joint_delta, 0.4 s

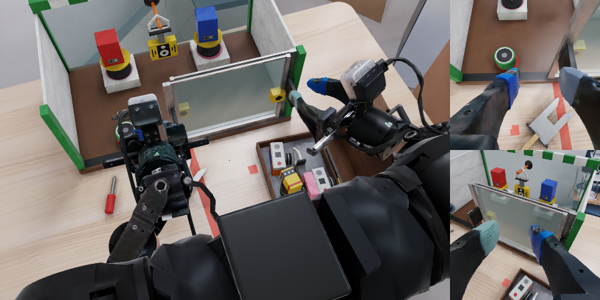R joints -20 94 -39 125 72 -21 41, 267 -174 280, 89 40 -21, 41 -91 0, 32. L joints -9 -19 43 106 -12 41 41, 342 58 179, 85 -6 -52, -7 -100 0, 36. Camera -51 66 787, 45 -16 -88, -34 -94 0

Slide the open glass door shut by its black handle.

R500500500500500500500501 L534632497407604487459500
